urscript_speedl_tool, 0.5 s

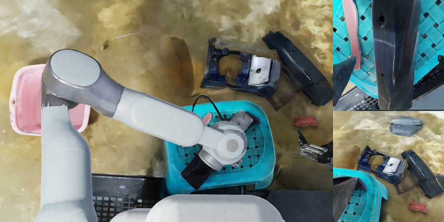R 387 1055 192, -20 58 79, 96 -3 26, 101. L 145 1186 148, 6 99 9, 77 1 -64, 101. Camera 1444, 0 98 21, 100 0 0

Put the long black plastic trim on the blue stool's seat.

speedl(in_tool([0.000, 0.000, 0.000, 0.00, 0.00, 0.00]), a=5) # right
rq_move(0) # right
speedl(in_tool([-0.029, -0.089, -0.124, -0.01, 0.42, -0.01]), a=5) # left
rq_move(1) # left
